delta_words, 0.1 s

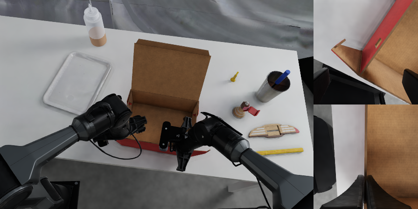R 94 755 192, -27 96 4, 17 0 99, 3. L -78 739 227, -2 100 3, 93 0 37, 94. Camera 851, 4 91 41, 100 -5 0

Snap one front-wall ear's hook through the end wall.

R down 5 tipnear 1 cw 1 close 3 L right 2 down 20 tipaway 0 open 1
